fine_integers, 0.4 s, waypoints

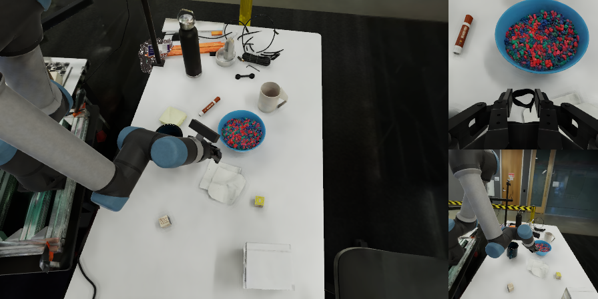R 545 44 91, 36 44 -82, 76 -65 -1, 29. Camera 558 -362 878, 3 45 -89, 100 -7 0
54487,4433,9126,-25176,-11592,-7789,2937

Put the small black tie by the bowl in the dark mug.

40372,9860,14157,-28578,-12566,-483,40
